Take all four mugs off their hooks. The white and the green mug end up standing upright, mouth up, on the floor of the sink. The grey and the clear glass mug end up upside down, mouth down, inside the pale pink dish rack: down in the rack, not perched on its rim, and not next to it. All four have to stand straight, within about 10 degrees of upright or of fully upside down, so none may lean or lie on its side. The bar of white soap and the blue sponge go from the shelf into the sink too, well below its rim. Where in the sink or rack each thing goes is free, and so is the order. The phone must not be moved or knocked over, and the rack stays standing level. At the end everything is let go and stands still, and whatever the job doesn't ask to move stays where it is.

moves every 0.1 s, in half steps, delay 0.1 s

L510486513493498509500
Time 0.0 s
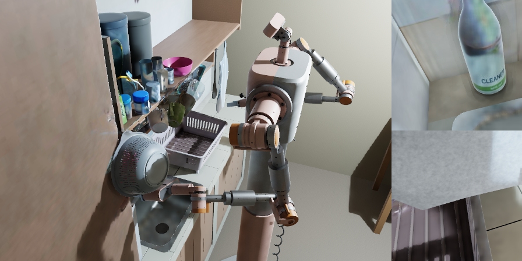C534 R549756695414535537548531582078e691716643 L437757517415537537548527583078e583745489

L521470530488498518500
L540450555482498531500e564474466
L551434568475498545500e572470447
L564432578470500549500
L567434574475498549500
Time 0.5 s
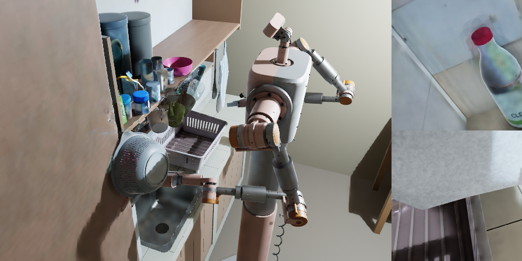C534 R549756695414535537548531582078e691716643 L444745526406517529533553578078e593740485

L571436579477496550500
L573440579479496549500
L576442581480496551500
L577444583482494552500
L583448587488490555500
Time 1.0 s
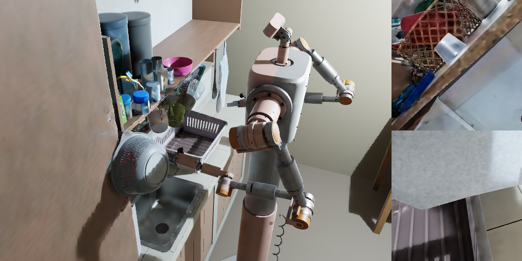C534 R549756695414535537548531582078e691716643 L461729544405477523497577563078e598738480

L583452587489488554500
L584456596494486554500e443532551
L585456597498484553500e424538559
L585460599500482554500
L586464601502482553500
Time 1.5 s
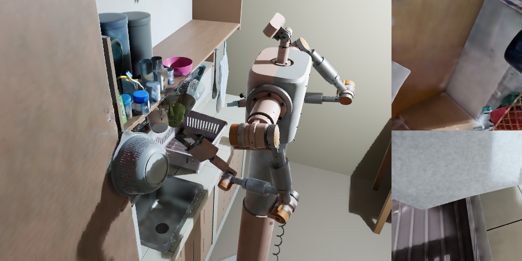C534 R549756695414535537548531582078e691716643 L483717566425435514450569552078e587743492

L563474582505486539500
L544480562504490526500e405520543
L523492531503496512500
L507496512
hold
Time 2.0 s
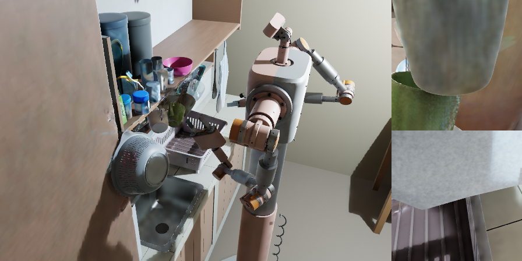C534 R549756695414535537548531582078e691716643 L496710582445417506428551546078e568747506

hold
hold
R483504485492496497500 L476470488501506502500
R466510470484490493500 L449442475501508502500
R452508461483484494500 L442428478
R449510454482482492500 L447426491e453516480
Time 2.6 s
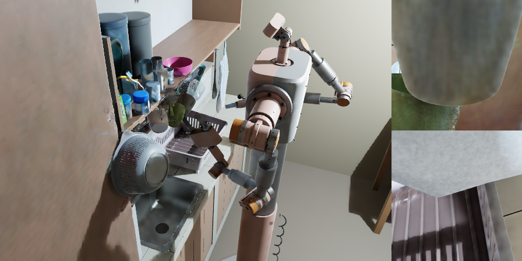C534 R545758691414540530545536582078e688720645 L490704580445417508429551549078e567749502

R450508451484478492500e460548540 L463444500e449514486
R451504449486476493500 L479460502
R451500449489474494500 L491480504501502502477
R454500445491472493500 L498494501503500501477
R459498446495472493500 L502492499500500500486e476506488
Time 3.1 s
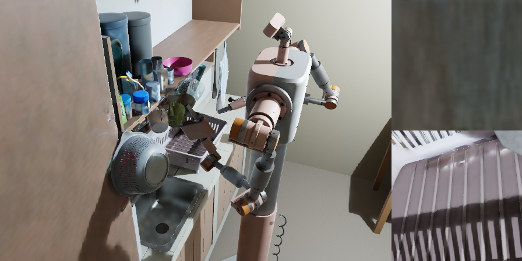C534 R533760678413549506531544584078e678731657 L482693579446416507429550549070e559751500

R461498447498470494500 L504484500499500498486e473508481
R466496447499470496500 L514478497500502500486
R468494448501470497500 L521476494
R470492447503470497500 L528482489
R473492448506472498500 L534492488e505504476
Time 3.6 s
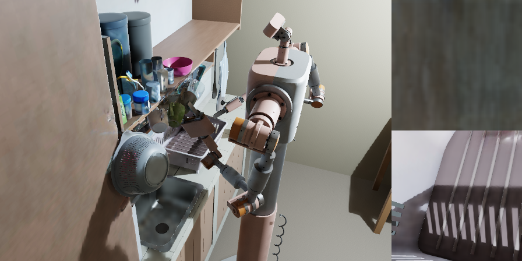C534 R524759663417553482510545589078e666738673 L484689577446416507429550549070e557752496

R475490450506472500500 L542502485e506504472
R476490447507470497500 L549506482
R477488449510472498500 L537526491486496503490
R478486451513472499500 L524546501473490509490
R482486449513472499500 L520564507461484511490e490506444
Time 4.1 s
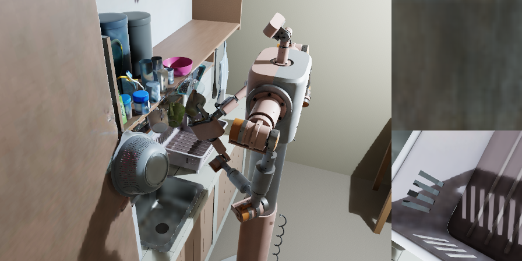C534 R518757650425557466487538592078e650744683 L494691575447416511427552544070e560753489

R482484449514474498500 L520574513455482512490e493504440
R482484449517476500500 L518580519453484512490
R481482447518476501500 L515582522451484513490
R483482447520476501500 L509582529451484513490
R483482448522478500500 L507582534452482511490
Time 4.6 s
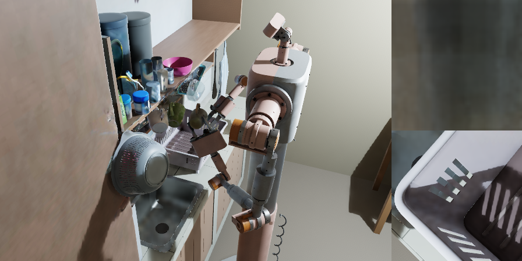C534 R514754637435564459467525591078e631748687 L498711580453420538416553508070e560753476

R484480450522480500500e411512482 L501584540452482511490
R485480448522482502500e408510475 L497586546452484511490
R485480448524484501500 L492584551453484512490
R487480451526484500500 L491584553453484512490
R485478452527486502500 L487584559453484512490
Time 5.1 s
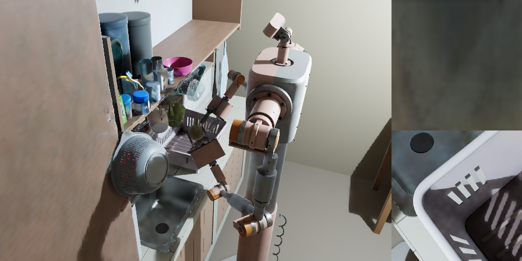C534 R511750625443573463452506587078e607749683 L497734592453438563412538472070e561753473

R485480452527490502500 L487582564455482512490
R488482453529492501500 L487578564456482514490
R488482455529494501500 L488574561458484513490
R486482456529496503500 L490556545469488508490
R487482458531496503500 L494536533479492506490
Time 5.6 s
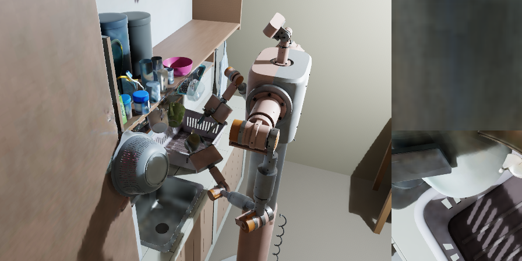C534 R508746614444580479446483582078e583746674 L494756606448461576415510448070e563753479

R488484460530498501500 L496514517491496504490
R487484462529502501500 L498502505
R488486466529502503500
R490486465529502503500
R490488470527504502500
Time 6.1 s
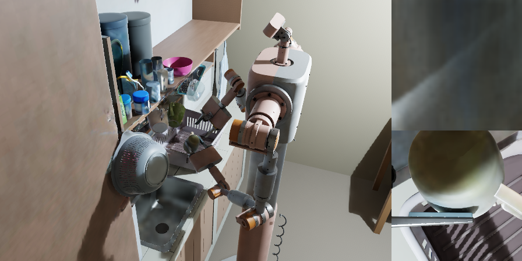C534 R505742605443582502447461575078e565738660 L494759609447465577417504445070e563753482

R491490473525504503500e449460458
R495494487513502501500e468474480
R498496494 Le491502495
Le491502493
hold
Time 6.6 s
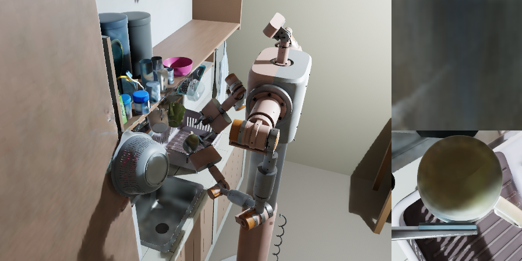C534 R504740600442580514448451570078e556732653 L493758610446464576417505444070e563753482

hold
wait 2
R489540522503502501500
R477580546506504500500
R465590542
R456580524
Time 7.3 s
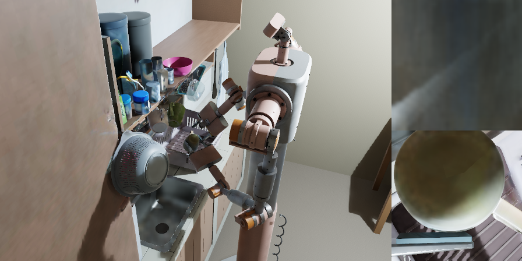C534 R500749606442580516450449570078e560735658 L493758610447464577417505445070e562753482

R465558514e533522513
R477540512e529520501
R489520504498500501467
R498506501498500501467
R501500502500500500476
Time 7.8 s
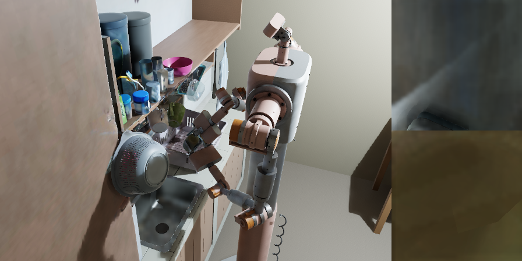C534 R494761608442580516450449570070e565739662 L493758610447464577417505444070e562753482

R498498501500500500476
R498498501500500500476
L500500500500500500514
L500500500500500500509
hold
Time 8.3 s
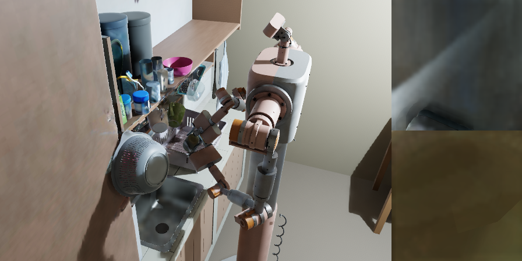C534 R494761608442580516449450570070e566739662 L493758610447464577417505444076e562753482

hold
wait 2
L511508485
L522516469
R500500515498508501490 L537526446e517496450
R501500530494516500490 L549534429e525494438
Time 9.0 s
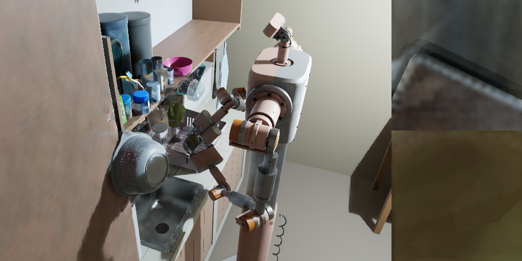C534 R493761608442580517450450571069e566739662 L496758606447463576417505444079e563753478

R500508554486528502490e535520507 L531536410
R501516573481540501490e546526514 L506534396
R503534576477544501490 L481532389
R499548572475544502490 L468532388
R500564565471542499490 L462530395
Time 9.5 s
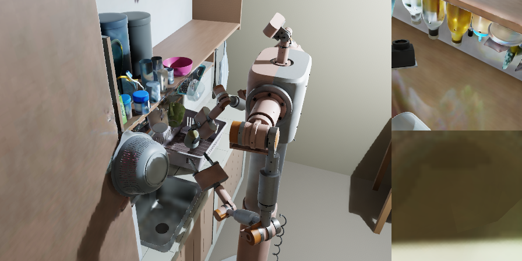C534 R493765623447582521476462589069e575744665 L499767582447463577417505445079e565751461

R500576558470542499490 L460528395
R499586552469542497490 L469520424
R498592544467540498490 L477516449
R498588538469536497490 L490508476
R499584530471534497490 L497502493e506498500
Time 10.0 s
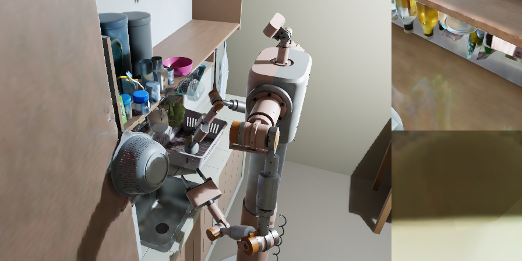C534 R492785637454588515512490599069e589750667 L491773561447464577417504445079e561748448

R499580518484520498490
R497578508
R498558501
R502540499
R502526499
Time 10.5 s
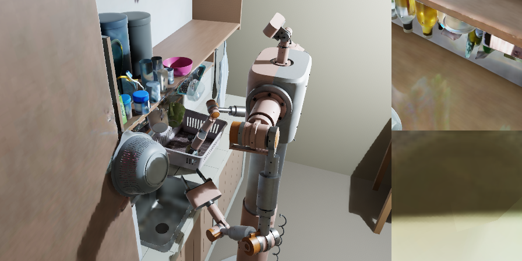C534 R491804641458590512525499597069e596751667 L491773561447464577417504445079e561748448

R500518500
R499510498
R501506497
R503504497
R503504497
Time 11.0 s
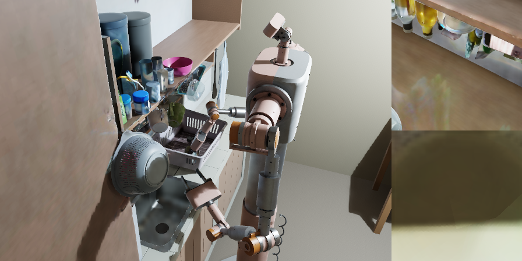C534 R490805641456589512524499597069e596752666 L491773561447464577417504445079e562748448

R501504497
R503504497
R503504497
R503504497
R504504499
R504504499
R503504497
R503504497
R503504497
R503504497499500498514
R503504497499500498509
R503504497
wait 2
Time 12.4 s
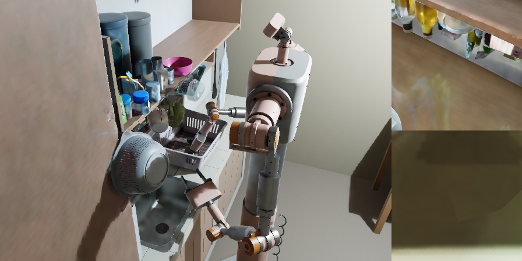C534 R490805641457589511524499597079e596752666 L491773561447464577417504445079e562748448

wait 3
R504482499
R507464497
R514434492
R522412491
R514406471486496519500
R504410451470492534500
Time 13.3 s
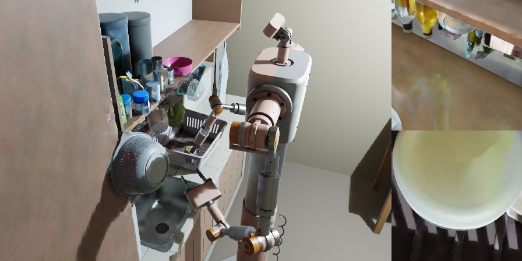C534 R494792638455589509523502597079e598752667 L491773561447464577417504445079e562748448

R505414442466490539500
R505414442466490539500e585508502
R502412436466490539500e581504498
R500412435464490538500
R500412431464488538500
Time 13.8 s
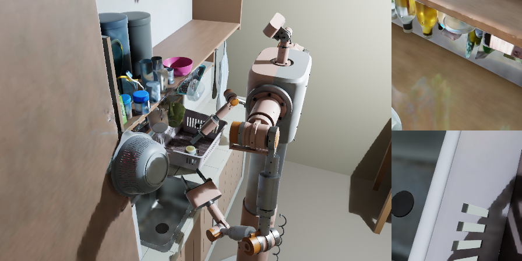C534 R494768621428566479507537593079e615754669 L491773561447464577417504445079e562748448

R500412431466490538500
R499412429466490538500
R497414428466488539500
R497414424466488539500e515498509
R496418422466488538500e492500512
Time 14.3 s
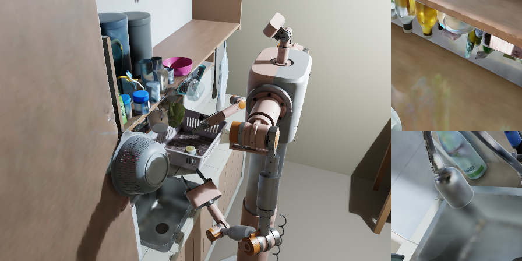C534 R493743603414525456480562576079e624753673 L491773561447464577417504445079e562748448

R494416421463486537500
R493414419466486538500
R495416418468488539500
R494414416466486539500
R494416416467486537500
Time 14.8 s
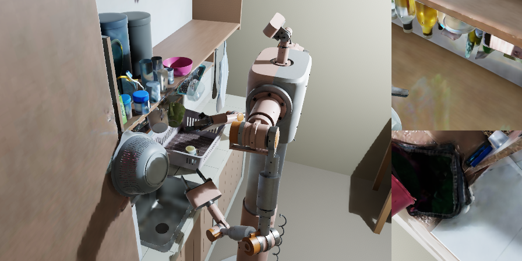C534 R491721583419479446449570550079e613752678 L491773561447464577417504445079e562748448

R493416419468486539500
R496438437477490529500
R497454456485494521500e458498454
R499476477491496510500e487502468
R499494492
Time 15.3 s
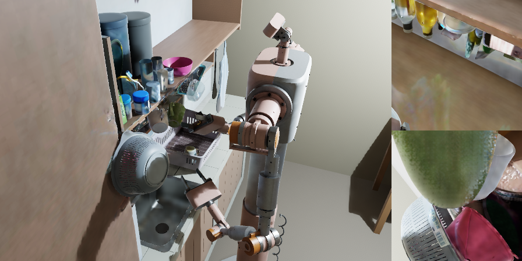C534 R491704567434447447427563528079e591750672 L491773561447464577417504445079e562748448

R498500501
hold
hold
R473478470503508501500 L504498505496508491500
R445456438503514503500 L507496508494514481500
R435442436501508502500 L510492509490520470500
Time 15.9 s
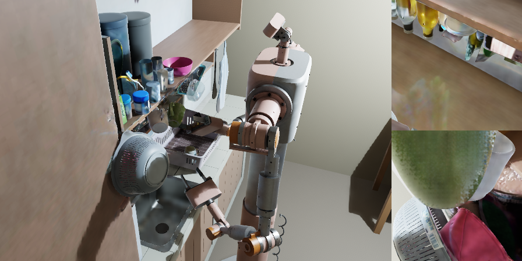C534 R486702563432447449428561532079e589750666 L491772562448466579415508447079e561747445

R436442448 L513494512488526460500
R451456470 L512492508489524457493
R468468485 L510492504490520454493
R484484493498498501472 L508492499491516452494
R495494498500500500472 L507494495491514452500
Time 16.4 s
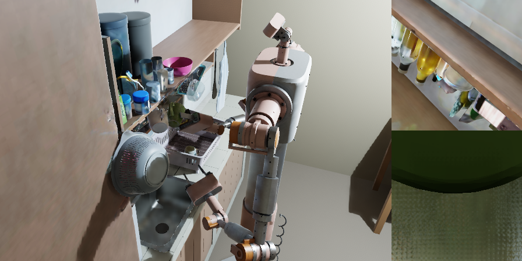C534 R475691553432447450428561534073e579747652 L494771564456493590416540462072e552739428

R502492499500500500483e510504487 L503496490493508451495
R504484499500500500483e512504487 L497496488492504449495
R510474498501502502483 L497498486492500449495
R517472495 L495498483493498451500
R527480491 L494498481495492450495
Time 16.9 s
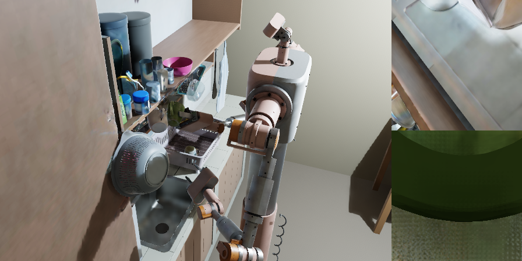C534 R476688552431448450429561534068e581747650 L493771561463518591443573462065e540732417

R533488487 L492498480492490449495
R543498483 L491498478492486449494
R546506481 L489496478493484451495
R537526496515502500490 L488492481496482452495e506498498
R526544511532506500490 L488494481496480452500e508502503
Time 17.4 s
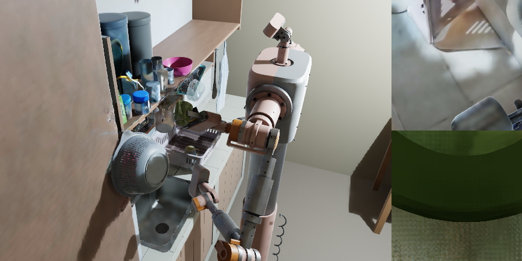C534 R485687549431448449428560535068e588749648 L491771556466540585487588454057e538729414

R523564525544510502490 L486490482495478455495
R519578537548512502490 L487488484495478455500
R517588543553512502490 L488484487494476453494
R511594549553512502490 L488482492495476455495
R508598557553510502490 L488476498495474457495
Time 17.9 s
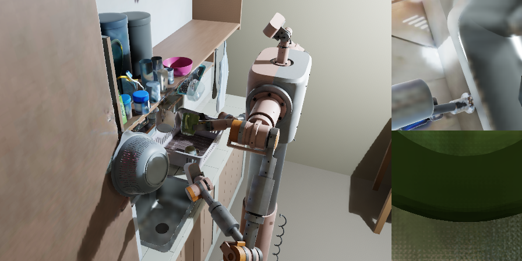C534 R490706556427471438432537563068e597752662 L488770551472559576536580451049e540732419

R503604561555510502490 L490474502495472457500e503550572
R500608565555512502490 L490462513496472458500e491558590
R499608567553512502490 L491456521496470458500
R499610567553510502490 L493442535497470460500
R497612568553510502490 L495434547500468461500
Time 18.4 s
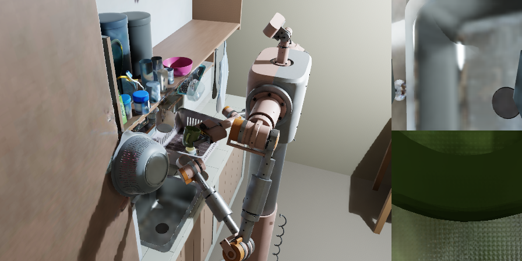C534 R490735573421502439439500579068e603751678 L487763553480573566577553464045e536744439

R497610568553510502490 L502416570502468467500
R498606565550508501490 L508408585501470471500
R498580548538506502490 L513402596503474481500
R498556533527504502490e523504493 L517404601504478488500
R500524515513502501490e519506488 L516424582502486495500
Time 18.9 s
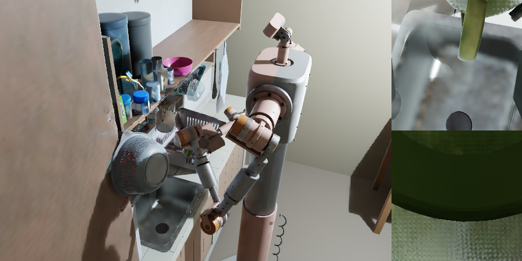C534 R489760588416523450445464575068e608750686 L488742571482578561596528491045e520750479

R500506504 L515442563502492499500
L509470533e498488555
L502490510e505498517
hold
hold
